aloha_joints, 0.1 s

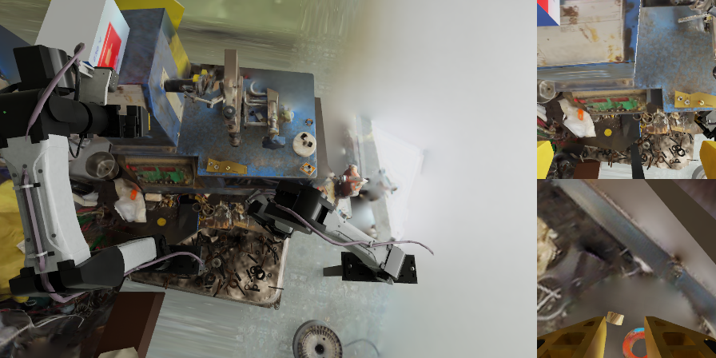R joints 66 156 58 38 20 13, 219 39 42, 51 30 -80, 68 -72 16, 23. L joints 12 76 98 -85 8 11, 272 347 573, 48 -3 -88, -2 -100 2, 94. Camera -39 12 1132, 32 1 -95, 4 -100 1
[0.213, 1.335, 1.715, -1.475, 0.132, 0.200, 1.00, 1.144, 2.716, 1.017, 0.670, 0.357, 0.230, 0.24]

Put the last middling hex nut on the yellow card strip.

[0.213, 1.335, 1.715, -1.475, 0.132, 0.200, 1.00, 1.143, 2.727, 1.037, 0.664, 0.335, 0.229, 0.26]
